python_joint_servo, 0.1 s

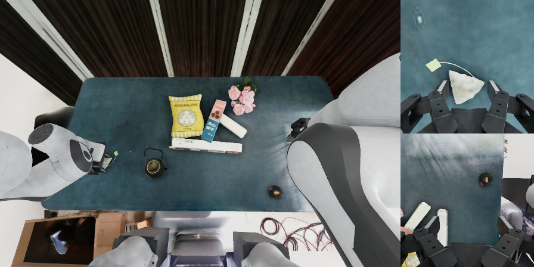R joints 0 -41 0 -153 -1 111 44, 329 -257 309, 1 -2 -100, -100 -1 -1, 85. L joints 9 12 17 -154 -13 165 85, 353 448 23, 0 0 -100, -100 4 0, 58. Camera 183 -10 775, 40 3 -92, 4 -100 -2
right.servo_j([-0.006, -0.724, 0.001, -2.667, -0.016, 1.946, 0.772])
right.gripper.move(0.085)
left.servo_j([0.164, 0.207, 0.302, -2.692, -0.220, 2.881, 1.488])
left.gripper.move(0.058)

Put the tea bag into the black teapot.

left.servo_j([0.174, 0.221, 0.287, -2.681, -0.239, 2.884, 1.503])
